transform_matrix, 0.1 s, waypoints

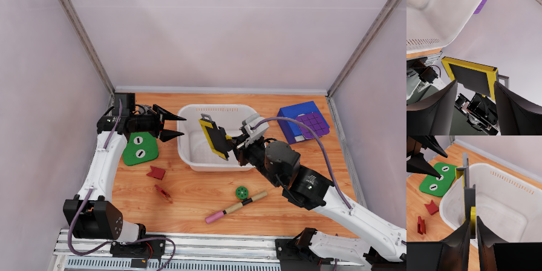R 258 -19 355, 78 60 -20, 61 -79 -2, 6. L 338 148 307, 38 -79 -48, 62 -17 76, 48. Camera -89 48 970, 51 3 -86, 3 -100 -1
right matrix: 0.169 0.608 0.775 0.258 0.102 -0.793 0.600 -0.019 0.980 -0.022 -0.196 0.355; gripper: 0.006
left matrix: 0.686 0.622 0.376 0.338 0.586 -0.168 -0.793 0.148 -0.430 0.764 -0.480 0.307; gripper: 0.048

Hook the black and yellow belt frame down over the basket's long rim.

right matrix: 0.170 0.702 0.692 0.241 0.259 -0.709 0.656 -0.033 0.951 0.068 -0.302 0.358; gripper: 0.000
left matrix: 0.574 0.755 0.317 0.333 0.678 -0.221 -0.701 0.174 -0.460 0.617 -0.638 0.253; gripper: 0.053
